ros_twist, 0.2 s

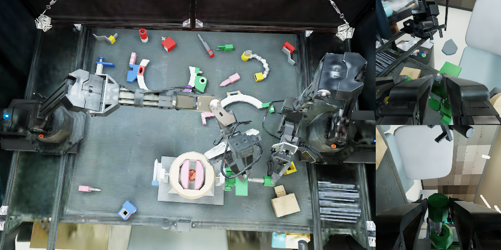R -171 -259 119, -96 29 -2, -1 3 100, 28. L -171 -158 214, -78 -42 -46, -48 88 2, 11. Camera -254 -10 1008, 27 1 -96, 4 -100 0

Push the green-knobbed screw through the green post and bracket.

right_twist: {linear: {x: 0.001, y: 0.030, z: -0.002}, angular: {x: -0.01, y: -0.01, z: -0.02}}
right_gripper: {position: 0.000}
left_twist: {linear: {x: 0.004, y: -0.003, z: -0.003}, angular: {x: 0.02, y: 0.00, z: 0.00}}
left_gripper: {position: 0.000}
